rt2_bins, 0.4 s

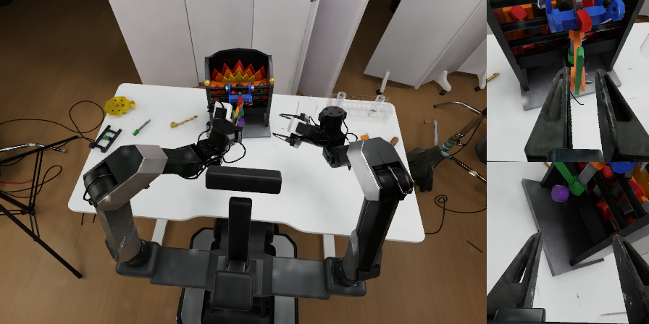R 401 -94 181, 46 84 -28, 80 -26 54, 58. L 371 62 231, 94 -16 -31, -16 -99 3, 22. Camera -163 -15 902, 50 3 -87, 8 -100 1

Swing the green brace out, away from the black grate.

0 128 128 128 128 128 128 96 128 128 129 128 128 128 193
